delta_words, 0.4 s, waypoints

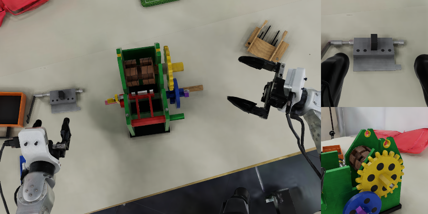R 153 628 217, -95 -11 31, 31 1 95, 81. L -241 729 151, -4 42 91, 100 -2 6, 49. Camera 835, 0 97 25, 100 0 0

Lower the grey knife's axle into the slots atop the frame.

R right 0 tipaway 0 open 1 L left 8 down 10 near 7 tipnear 3 ccw 1 tipleft 1 open 1
